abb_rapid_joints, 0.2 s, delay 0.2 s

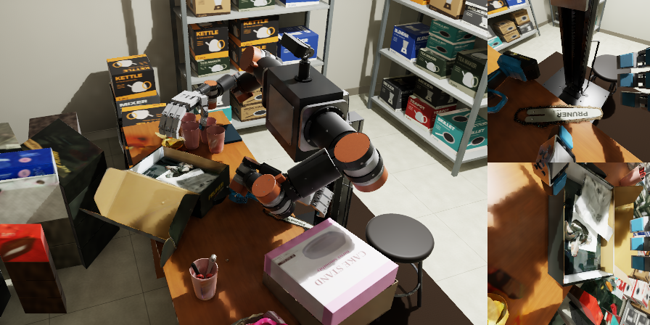R joints 119 -43 43 107 -41 0 -86, 393 -313 251, 5 15 -99, -98 -17 -7, 126, tips -101 -38 149, -153 -186 136, -125 -205 133, -97 -224 130. L joints -146 -100 -3 69 -111 -127 -23, 89 216 123, -16 -65 -75, -97 23 1, 100, tips -103 49 144, -133 169 143, -102 181 142, -72 195 139. Camera 786 1472 1305, -28 -78 -56, -94 34 0
T_ROB_R: MoveAbsJ [119.0,-42.9,43.0,106.7,-41.2,-0.1,-86.2], vmax, fine, tool0;
T_ROB_R: g_MoveTo 126.2;
T_ROB_R: Set_thumb [-101.0,-37.6,148.6];
T_ROB_R: Set_index [-152.9,-186.3,135.9];
T_ROB_R: Set_middle [-124.5,-204.7,133.5];
T_ROB_R: Set_ring [-96.8,-224.2,130.1];
T_ROB_L: MoveAbsJ [-146.1,-100.0,-2.6,68.6,-111.3,-127.1,-22.9], vmax, fine, tool0;
T_ROB_L: g_MoveTo 100.2;
T_ROB_L: Set_thumb [-102.8,48.5,143.7];
T_ROB_L: Set_index [-133.3,168.9,142.6];
T_ROB_L: Set_middle [-101.8,180.6,141.8];
T_ROB_L: Set_ring [-72.1,194.6,139.4];

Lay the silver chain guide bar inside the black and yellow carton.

T_ROB_R: g_MoveTo 128.2;
T_ROB_R: Set_thumb [-101.6,-37.1,148.7];
T_ROB_R: Set_index [-152.3,-185.5,136.3];
T_ROB_R: Set_ring [-96.6,-223.9,130.3];
T_ROB_L: MoveAbsJ [-142.1,-101.4,0.7,67.7,-114.8,-117.8,-46.8], vmax, fine, tool0;
T_ROB_L: g_MoveTo 94.9;
T_ROB_L: Set_thumb [-102.4,50.5,143.0];
T_ROB_L: Set_index [-129.3,162.7,143.5];
T_ROB_L: Set_middle [-98.0,174.3,142.4];
T_ROB_L: Set_ring [-68.5,188.0,139.6];
